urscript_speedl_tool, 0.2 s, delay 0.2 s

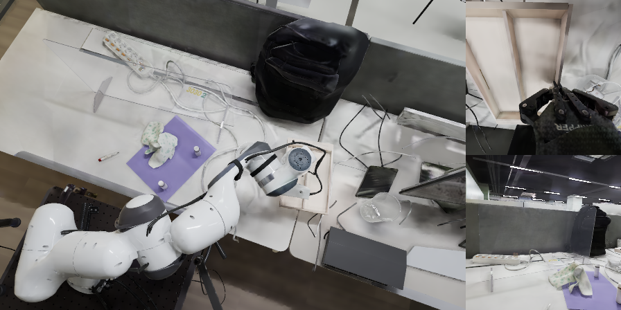R 205 1147 287, 4 99 12, -99 1 17, 6. Camera 1243, 0 95 30, 100 0 0

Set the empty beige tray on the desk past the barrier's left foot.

speedl(in_tool([0.000, 0.000, 0.000, 0.00, 0.00, 0.00]), a=5)
rq_move(254)
